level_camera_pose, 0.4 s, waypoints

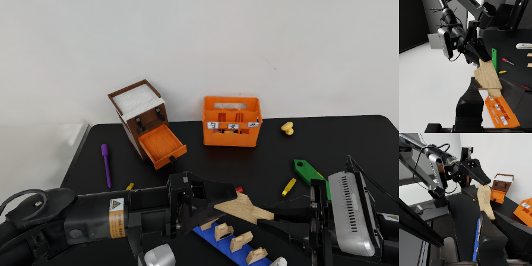R 84 323 109, -91 31 29, 32 8 94, 13. L 20 303 128, 96 20 20, -20 98 -1, 48. Camera 628, -3 76 65, 100 4 0
R521581277409531529532508594013 L505576282596520520480598499048

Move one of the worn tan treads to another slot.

R521580277409531528532507595007 L505576282596520520480598499063
